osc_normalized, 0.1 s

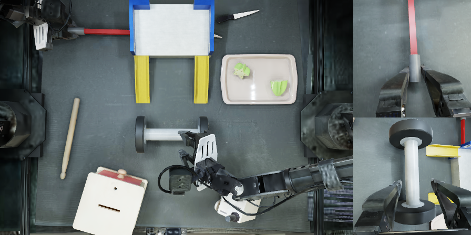R -46 -23 104, 39 58 -71, 87 0 48, 50. L 272 288 26, 0 -61 -79, -100 -2 2, 19. Camera -1 1 854, 3 -1 -100, 1 -100 1

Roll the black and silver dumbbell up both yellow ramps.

[0.000, 0.000, 0.000, 0.000, 0.000, 0.000, -0.65, 0.001, -0.008, -0.002, 0.000, 0.000, 0.000, 1.00]
